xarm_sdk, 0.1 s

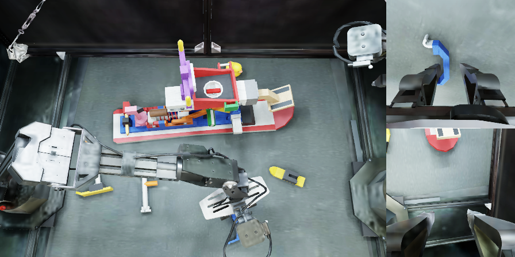R 207 -332 286, 19 9 -98, 98 -2 19, 39. L -39 -76 40, -23 -14 -96, 40 -91 4, 30. Camera -127 -7 849, 35 5 -94, 3 -100 -4
right.set_servo_cartesian([206.7, -332.2, 285.7, 169.0, -5.5, 90.0])
right.set_gripper_position(546)
left.set_servo_cartesian([-39.2, -75.9, 40.4, 177.6, 15.3, 23.1])
left.set_gripper_position(422)

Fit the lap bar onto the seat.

right.set_servo_cartesian([206.8, -332.1, 285.7, 169.0, -5.5, 90.0])
right.set_gripper_position(542)
left.set_servo_cartesian([-43.2, -74.0, 20.4, 179.0, 14.8, 23.6])
left.set_gripper_position(433)
